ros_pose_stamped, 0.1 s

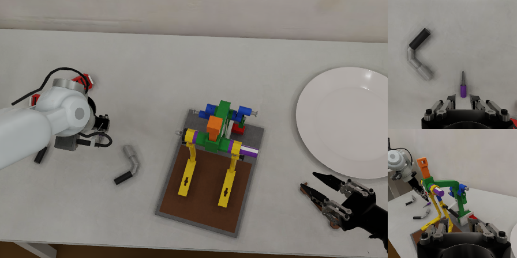R 418 -208 221, 59 72 -37, 72 -67 -16, 39. L 579 271 42, 29 -3 -96, 9 100 -1, 29. Camera 113 -1 1092, 42 3 -91, 8 -100 0
right_pose: {position: {x: 0.4182, y: -0.2084, z: 0.2206}, orientation: {x: -0.775, y: -0.288, z: -0.485, w: 0.285}}
right_gripper: {position: 0.0392}
left_pose: {position: {x: 0.5785, y: 0.2710, z: 0.0421}, orientation: {x: 0.043, y: 0.988, z: -0.011, w: 0.145}}
left_gripper: {position: 0.0288}

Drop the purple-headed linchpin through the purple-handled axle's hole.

right_pose: {position: {x: 0.4182, y: -0.2085, z: 0.2207}, orientation: {x: -0.775, y: -0.289, z: -0.485, w: 0.285}}
right_gripper: {position: 0.0403}
left_pose: {position: {x: 0.5803, y: 0.2726, z: 0.0300}, orientation: {x: 0.043, y: 0.989, z: -0.010, w: 0.144}}
left_gripper: {position: 0.0282}
